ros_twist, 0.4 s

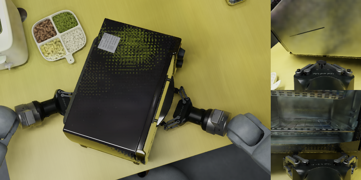R 354 -15 39, 32 89 -34, 94 -34 0, 102. L 373 189 30, 43 -84 -32, -88 -32 -34, 0. Camera 148 35 1146, 21 1 -98, 6 -100 0

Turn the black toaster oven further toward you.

right_twist: {linear: {x: -0.045, y: 0.018, z: 0.002}, angular: {x: 0.01, y: 0.00, z: -0.27}}
right_gripper: {position: 0.101}
left_twist: {linear: {x: 0.002, y: 0.010, z: -0.003}, angular: {x: -0.03, y: 0.11, z: -0.22}}
left_gripper: {position: 0.000}
